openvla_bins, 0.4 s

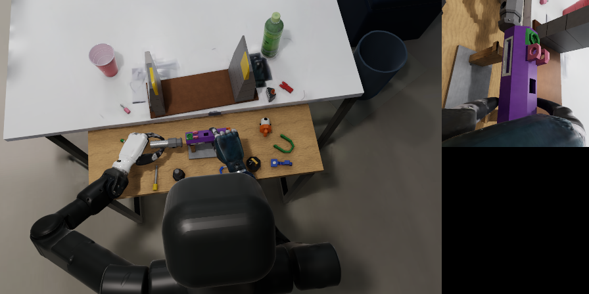R -29 -34 1217, -60 -29 75, -16 -87 -46, 40, tips -20 92 158, -25 152 172, -25 101 110, -42 106 103, -57 111 98. L -196 -10 1235, 85 -7 52, -2 -99 -11, 25, tips 7 93 165, 4 134 179, 26 102 112, 42 102 104, 58 110 101. Camera 1219, -1 -33 -95

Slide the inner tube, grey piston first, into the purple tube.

127 129 135 133 122 133 0 128 128 128 128 128 128 128 128 128 128 128 128 128 128 128 130 122 125 128 128 128 0 128 128 128 128 128 128 128 128 128 128 128 128 128 128 128
